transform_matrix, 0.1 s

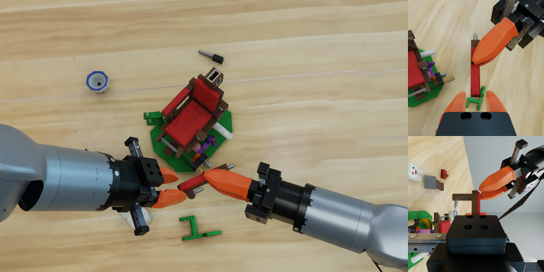R 233 -17 244, 42 88 -22, 17 16 97, 14. L 223 35 254, 3 -61 -79, -93 -31 20, 24. Camera 138 1 756, 30 -2 -95, -8 -100 0
right matrix: -0.893 0.173 0.417 0.233 0.443 0.162 0.882 -0.017 0.084 0.972 -0.221 0.244; gripper: 0.014
left matrix: 0.366 -0.930 0.028 0.223 -0.729 -0.305 -0.613 0.035 0.578 0.204 -0.790 0.254; gripper: 0.024

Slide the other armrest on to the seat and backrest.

right matrix: -0.893 0.172 0.417 0.233 0.443 0.163 0.882 -0.017 0.084 0.972 -0.222 0.244; gripper: 0.000
left matrix: 0.367 -0.930 0.026 0.222 -0.732 -0.306 -0.609 0.032 0.574 0.205 -0.793 0.249
